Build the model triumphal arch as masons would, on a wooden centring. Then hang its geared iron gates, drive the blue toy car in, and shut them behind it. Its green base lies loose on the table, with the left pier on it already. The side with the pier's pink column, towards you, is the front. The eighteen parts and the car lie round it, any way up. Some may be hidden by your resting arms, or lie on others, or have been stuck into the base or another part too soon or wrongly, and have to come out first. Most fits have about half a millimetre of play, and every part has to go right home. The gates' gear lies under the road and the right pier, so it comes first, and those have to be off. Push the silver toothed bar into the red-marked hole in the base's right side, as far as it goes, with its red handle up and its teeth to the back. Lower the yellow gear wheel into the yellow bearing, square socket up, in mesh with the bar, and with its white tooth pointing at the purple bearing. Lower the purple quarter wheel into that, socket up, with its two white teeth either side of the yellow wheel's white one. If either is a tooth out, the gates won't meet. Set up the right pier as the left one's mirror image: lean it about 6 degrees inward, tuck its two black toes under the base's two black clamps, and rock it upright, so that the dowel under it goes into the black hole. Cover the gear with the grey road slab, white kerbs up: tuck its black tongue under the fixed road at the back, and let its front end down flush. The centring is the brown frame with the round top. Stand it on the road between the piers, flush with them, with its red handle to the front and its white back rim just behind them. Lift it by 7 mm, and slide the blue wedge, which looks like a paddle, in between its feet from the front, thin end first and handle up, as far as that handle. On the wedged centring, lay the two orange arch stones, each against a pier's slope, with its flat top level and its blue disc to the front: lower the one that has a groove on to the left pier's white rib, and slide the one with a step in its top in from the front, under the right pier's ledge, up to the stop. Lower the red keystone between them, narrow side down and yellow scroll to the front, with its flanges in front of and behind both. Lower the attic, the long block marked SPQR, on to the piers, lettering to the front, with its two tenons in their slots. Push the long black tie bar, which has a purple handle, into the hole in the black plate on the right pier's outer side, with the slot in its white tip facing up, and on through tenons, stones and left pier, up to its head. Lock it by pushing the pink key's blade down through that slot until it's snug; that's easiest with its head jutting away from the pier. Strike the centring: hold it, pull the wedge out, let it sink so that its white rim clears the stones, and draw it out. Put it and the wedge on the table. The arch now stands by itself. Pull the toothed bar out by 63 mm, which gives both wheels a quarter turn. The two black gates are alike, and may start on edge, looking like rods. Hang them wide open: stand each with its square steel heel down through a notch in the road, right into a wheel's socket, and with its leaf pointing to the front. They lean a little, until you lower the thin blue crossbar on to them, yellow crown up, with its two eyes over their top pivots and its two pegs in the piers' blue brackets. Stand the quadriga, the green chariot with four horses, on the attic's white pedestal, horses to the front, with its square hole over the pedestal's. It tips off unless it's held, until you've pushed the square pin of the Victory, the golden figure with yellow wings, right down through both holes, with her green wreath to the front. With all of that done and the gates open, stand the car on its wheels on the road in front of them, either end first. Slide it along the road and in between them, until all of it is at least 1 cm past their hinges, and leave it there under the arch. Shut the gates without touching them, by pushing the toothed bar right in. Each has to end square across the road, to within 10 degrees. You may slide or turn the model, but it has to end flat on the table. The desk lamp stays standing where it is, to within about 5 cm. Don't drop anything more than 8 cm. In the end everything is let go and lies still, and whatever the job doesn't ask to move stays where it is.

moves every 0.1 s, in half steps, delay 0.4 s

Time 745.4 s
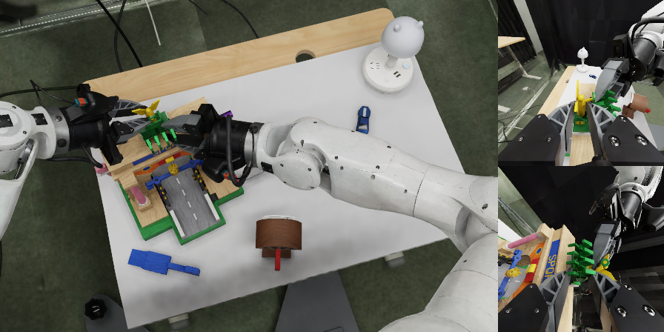C571 R460731345408530525481409537025e583684291 L454726350575554539545502411015e393688247

L500506500
L500506500
L500506500
L500506500
L500506500
L498506500
L500506500
L500504500
L500502500
L500502500500500500514
L500502500500500500513
L498502500500500500510
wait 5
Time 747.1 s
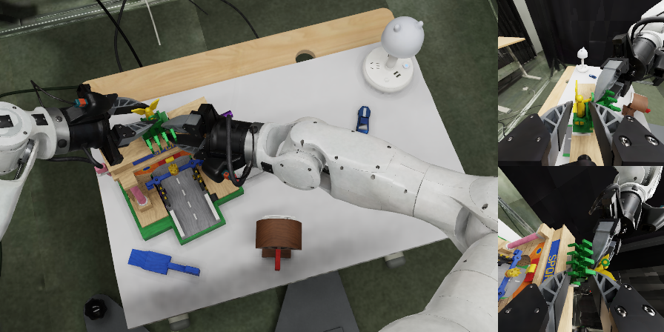C571 R460731345408530525481409537025e584684291 L454726350575554539545502411026e393688246

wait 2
R515496495 L488492495
R531490493 L479484490
R557492493498504500500 L462474480
R573494493494508501500 L450466475
R559500494494508499500 L461476482
R546514504492512501500 L464500477498498504500
R539522510487518505500 L459518464495500506500
R539528510486522503500 L449526461495498508500
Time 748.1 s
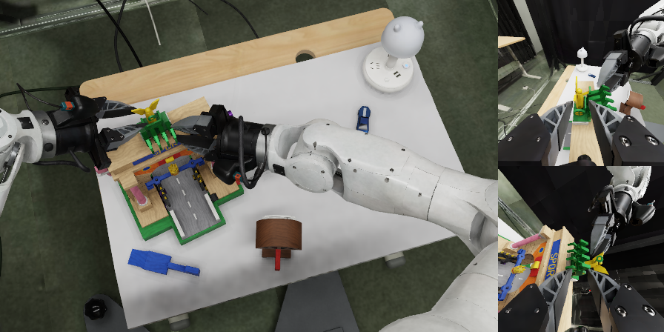C571 R466728344408529526482409538025e588681288 L448723346575554538545502411026e390686243

R537528508486522503505 L452528459495498508500
R537526508485520505505 L450532457495500508500
R539528508485520505500 L450532457495500508500
R539528510487522505500 L450532457495498508500
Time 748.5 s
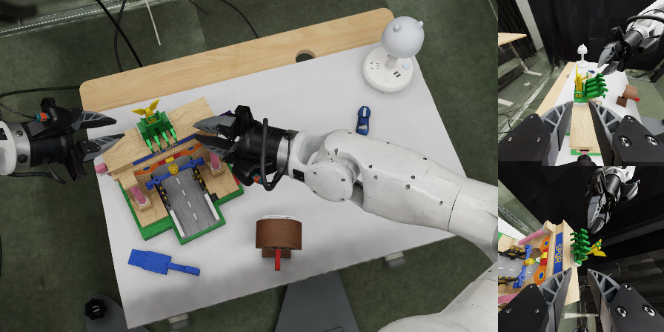C571 R475730345410528534489412546025e593679284 L440724341573557538546501411026e386684237

R537528510487522505500 L450532457495498508500
R537528508485520505500 L452534457495500508500
R537526508485520505506 L452532457495500508500
R537526510485520505506e510510481 L450534457495498508500
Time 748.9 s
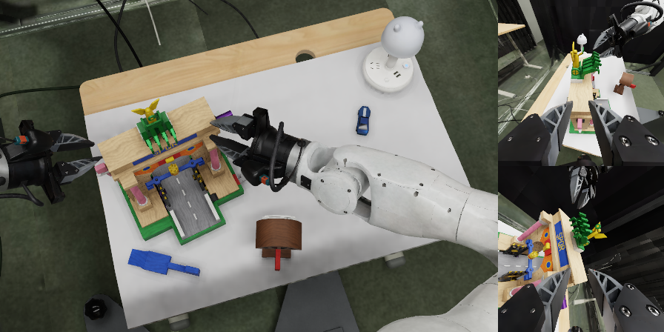C571 R482734347415529545500416555029e596679281 L429730333569562537546501411026e383681230

R537526508485520505500e508510481 L448534457495498508500
R538534502484522504500 L450534457495498508500
R538534504484522504500 L448532457495498508500
R535526507485520505500 L448532457493498507500
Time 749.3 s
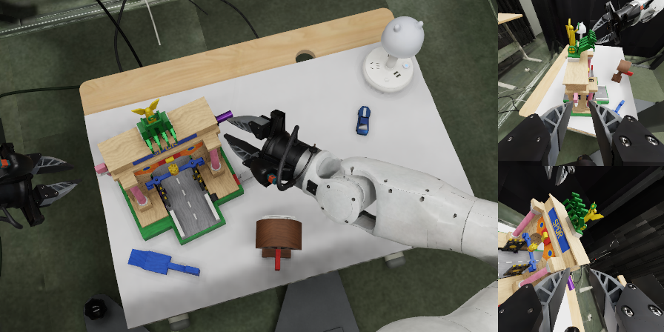C571 R489738350421529554513422561033e597679278 L419736324566566536547501412026e380679224

R537526508487520505505 L448534457493498507500
R537526508487520505505 L448534457495498508500
R537528508485520505500 L448534457495498508500
R539526510485522505500 L448534457495498508500
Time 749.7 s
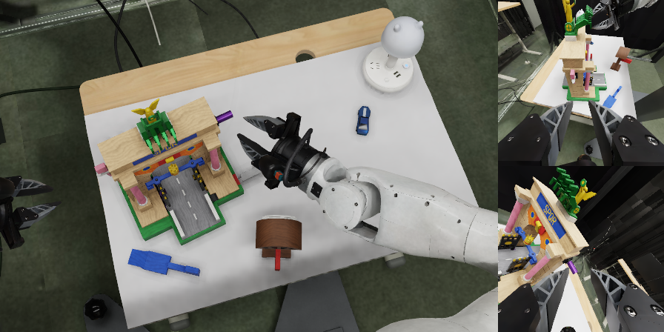C571 R496743352429532563526430566035e598681276 L409743316562571534547501412026e379676218

R539526510485522505500 L448534457495498508500
R537526510487520505500 L448532457493498507500
R545530512483524506505 L470518473495498506500
R551536513481530508505 L491506491
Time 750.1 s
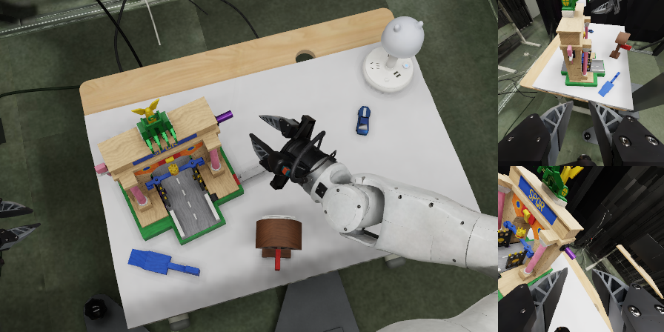C571 R502747354437536569539438568039e599681274 L398749307558575532548501412026e378674214

R553536513481532508506
R551538511479530508500
R551536513479530508505
R551536515479530508500e497516488
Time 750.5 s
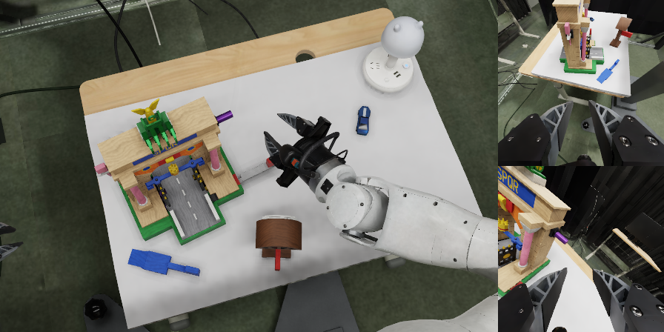C571 R511752357448541575554448566042e599682273 L391754301554578531549500413026e377672211

R549536515479530508500e497518488
R550542507477532508500
R552542507479532508500
R549534513481530508500
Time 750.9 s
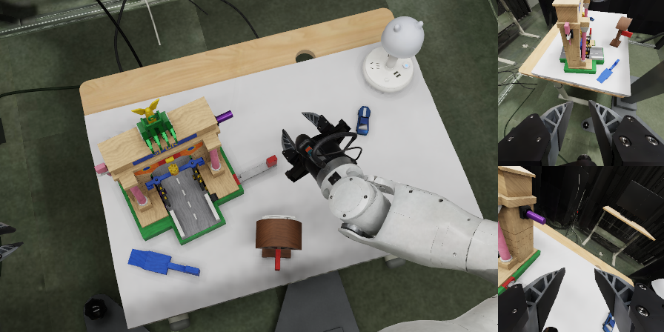C571 R522759361465550579573462557049e599684272 L391754301554578531549500413026e377672211

R551536513479530508500
R551534515481532508500
R551534515481532508500
R549536515479530510500
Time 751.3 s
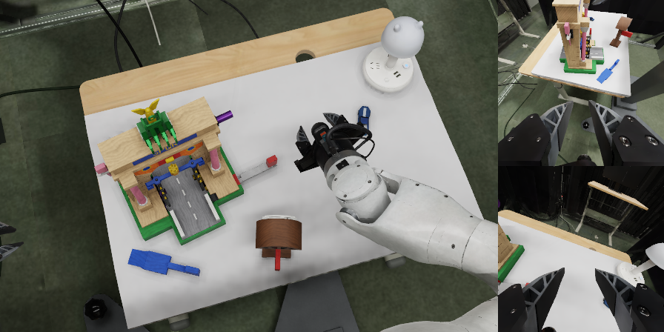C571 R531766363477559577585474545049e598686271 L391754301554578531549500413026e377672211

R551534517481530510500
R550530519481532508500
R549532515481532508500e480526504
R546530518481532508500e475528506
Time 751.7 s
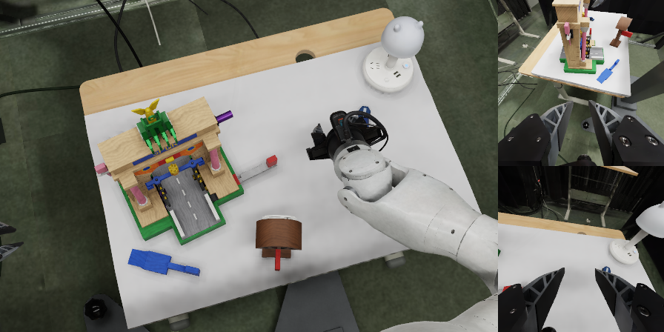C571 R542773366490569571595485527049e596689272 L391754301554578531549500413026e377672211

R545538510481530508500
R537532512483526508500
R529522513487520507500
R519518516494512503500
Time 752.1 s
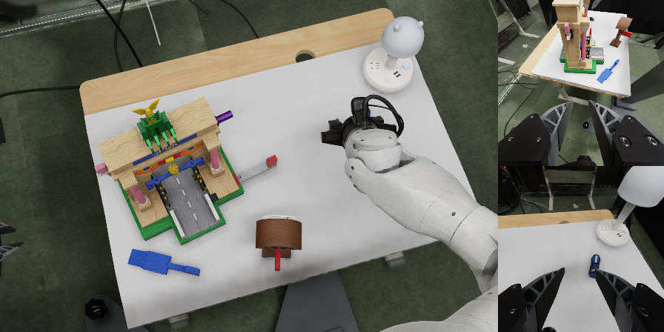C571 R553779369501578562600494506049e593692273 L391754301554578531549500413026e377672211

R511520513498506502500
R505518511498504502500
R505516509498504502500
R503512508
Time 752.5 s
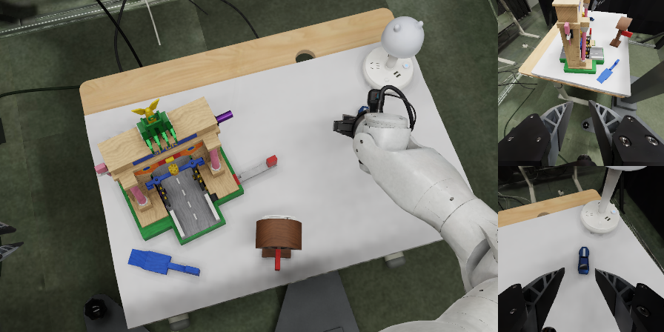C571 R560785372507585552599499489049e588696276 L391754301554578531549500413026e377672211

R504512504498502500500
R504512504
R503510506498502500500
R503510506498504502500
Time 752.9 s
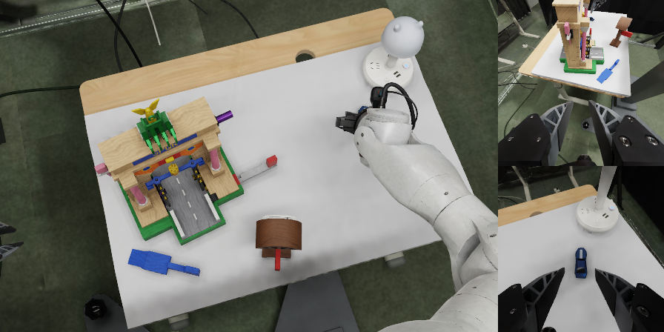C571 R561788373507586551599500487049e586697277 L391754301554578531549500413026e377672211

R502506504
hold
hold
hold
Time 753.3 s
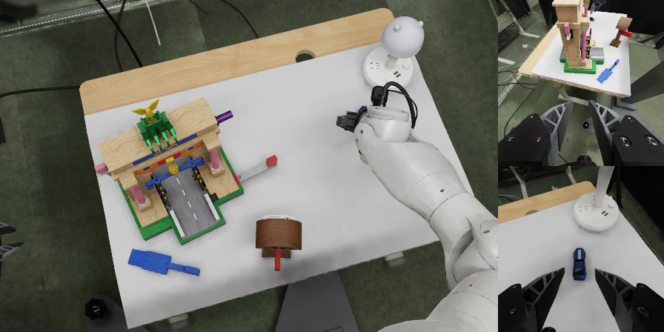C571 R562790374508587549599499485049e584698278 L391754301554578531549500413026e377672211

hold
R501516508500500500490
R502528516500500500490
R499522512498500500494
R497516512
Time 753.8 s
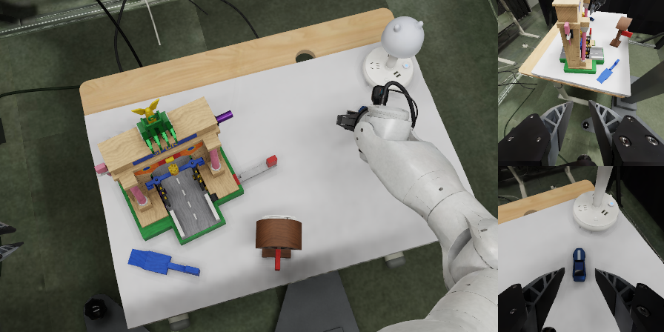C571 R563791374508587549599500484049e583699279 L391754301554578531549500413026e377672211

R499516512
R501516510
R499512510
R499512508
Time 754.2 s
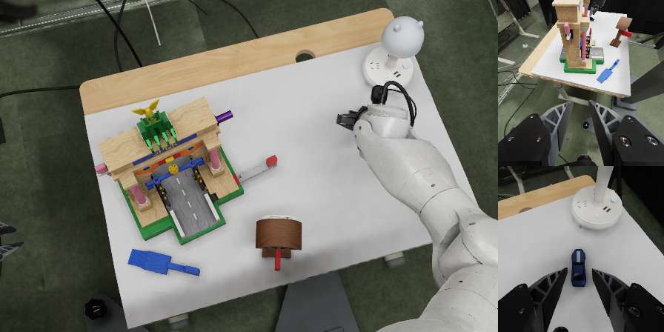C571 R563795377508587548599500484040e579700281 L391754301554578531549500413026e377672211

R499512506
R499510506
R499508506
R499508508
